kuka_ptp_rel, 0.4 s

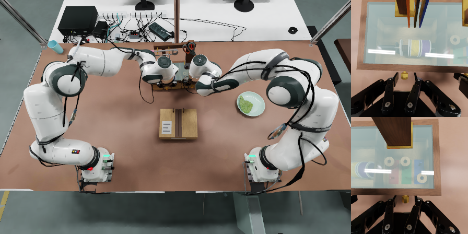R joints 24 32 17 -110 -27 147 56, 516 -103 62, 20 1 -98, 7 -100 0, 52. L joints -7 41 -43 -105 51 133 -81, 498 79 67, 20 2 -98, 7 -100 -1, 50. Camera -110 8 1027, 37 1 -93, 0 -100 -1

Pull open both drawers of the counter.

R: PTP_REL {A1 0.03, A2 0.00, A3 0.01, A4 -0.03, A5 -0.03, A6 0.01, A7 0.06}
R: GRIP(51.8)
L: PTP_REL {A1 -0.01, A2 -0.12, A3 0.10, A4 -0.08, A5 -0.13, A6 0.08, A7 0.06}
L: GRIP(50.1)
